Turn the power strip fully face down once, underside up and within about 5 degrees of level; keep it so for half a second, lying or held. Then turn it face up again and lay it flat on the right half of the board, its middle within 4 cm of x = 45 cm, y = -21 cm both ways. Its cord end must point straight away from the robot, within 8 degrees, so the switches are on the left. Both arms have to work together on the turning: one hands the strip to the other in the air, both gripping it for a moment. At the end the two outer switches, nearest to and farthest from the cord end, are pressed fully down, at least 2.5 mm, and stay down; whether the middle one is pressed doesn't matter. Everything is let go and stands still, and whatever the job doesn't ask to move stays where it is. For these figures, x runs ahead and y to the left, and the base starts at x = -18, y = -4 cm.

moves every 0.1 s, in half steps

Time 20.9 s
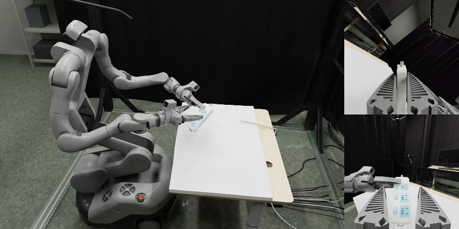C534 R531714571582518555556500417108e378715516 L546718583555501417449421466033e416708667 E500539

L502492498
L500490498
L500492498
L502492498
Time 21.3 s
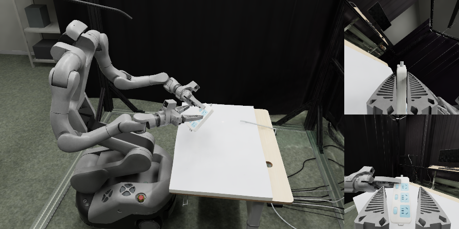C534 R531714571582518555556500417108e378715516 L546718583555500417449421466033e417708667 E500539

L500494498
L500494498
hold
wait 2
R510510505
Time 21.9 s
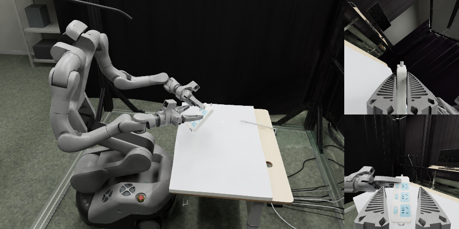C534 R531714571582518555556500417108e378715516 L546718583555499417449421467033e417708667 E500539

R519518513
R527522518
R531518516
R523510511
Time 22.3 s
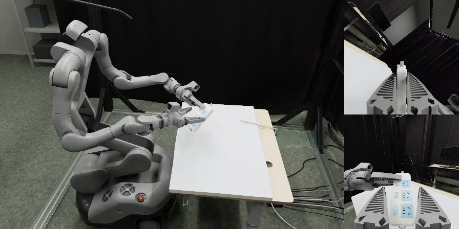C534 R535719574581518555556501417108e382715518 L546718583555499416449421467033e417708667 E500539

R521506509
R519510511
R517508509
R515504507
